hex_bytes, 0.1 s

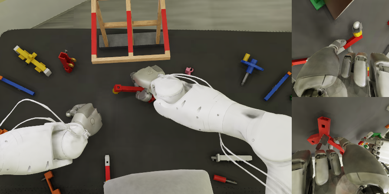R -30 959 351, -25 97 0, 9 2 -100, 11, tips -44 -82 193, -43 -99 194, -28 -73 100, -8 -77 94, 10 -85 84. L -206 971 245, -39 85 36, 64 -2 77, 14, tips -45 82 191, -46 105 190, -28 77 99, -7 79 94, 11 85 83. Camera 1015, 0 95 32, 100 0 0

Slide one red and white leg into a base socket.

8657E17667EA7BD80FFFF8008008008008008008008008008008008008008008008308A584B82D7FF76DFFF800800800800800800800800800800800800800800800
